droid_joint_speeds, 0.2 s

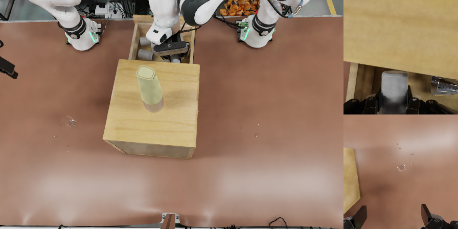R joints -5 -6 3 -96 3 88 7, 513 -517 476, -2 3 -100, -12 -99 -3, 89. L joints -33 11 -30 -108 19 113 -73, 325 39 267, 15 14 -98, 3 -99 -14, 41. Camera 854 37 1046, -34 -2 -94, 0 100 -2

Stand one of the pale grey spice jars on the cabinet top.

[0.06, -0.05, 0.08, -0.12, 0.03, -0.01, 0.18, 0.00, 0.06, -0.08, 0.01, 0.09, -0.29, -0.13, 0.03, 0.99]
